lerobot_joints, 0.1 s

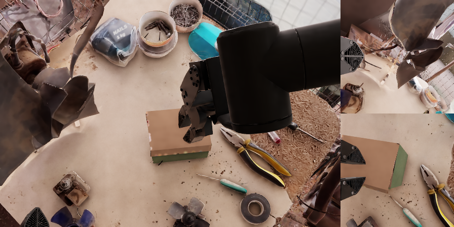R joints -105 -27 108 -112 117 -59 -28, 381 -22 145, -1 18 -98, -99 -16 -2, 24. L joints 79 34 10 -147 -18 9 27, 259 298 167, 96 5 -26, -15 -71 -69, 0. Camera 168 54 831, 36 -6 -93, -16 -99 0
{"right_j1.pos": -104.8, "right_j2.pos": -26.5, "right_j3.pos": 108.1, "right_j4.pos": -111.8, "right_j5.pos": 116.9, "right_j6.pos": -59.2, "right_j7.pos": -28.3, "right_grip.pos": 22, "left_j1.pos": 78.6, "left_j2.pos": 33.9, "left_j3.pos": 10.2, "left_j4.pos": -147.3, "left_j5.pos": -18.2, "left_j6.pos": 9.5, "left_j7.pos": 27.1, "left_grip.pos": 0}

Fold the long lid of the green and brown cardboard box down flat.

{"right_j1.pos": -110.8, "right_j2.pos": -31.6, "right_j3.pos": 106.3, "right_j4.pos": -117.7, "right_j5.pos": 114.9, "right_j6.pos": -61.2, "right_j7.pos": -31.0, "right_grip.pos": 60, "left_j1.pos": 78.6, "left_j2.pos": 33.9, "left_j3.pos": 10.2, "left_j4.pos": -147.3, "left_j5.pos": -18.2, "left_j6.pos": 9.5, "left_j7.pos": 27.1, "left_grip.pos": 0}
